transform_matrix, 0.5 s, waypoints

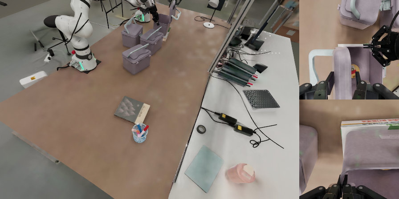R 317 215 165, 50 7 -86, -15 99 -1, 5. L 408 283 323, -13 -10 -99, -98 -13 15, 43. Camera 855 -1161 849, -21 55 -81, 89 45 8
right matrix: -0.853 -0.150 0.499 0.317 -0.133 0.989 0.070 0.215 -0.504 -0.007 -0.864 0.165; gripper: 0.005
left matrix: 0.145 -0.981 -0.132 0.408 -0.986 -0.132 -0.102 0.283 0.083 0.145 -0.986 0.323; gripper: 0.043

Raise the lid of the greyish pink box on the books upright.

right matrix: -0.854 -0.150 0.498 0.317 -0.133 0.989 0.069 0.215 -0.503 -0.007 -0.864 0.165; gripper: 0.044
left matrix: 0.145 -0.980 -0.135 0.408 -0.986 -0.132 -0.101 0.284 0.081 0.148 -0.986 0.323
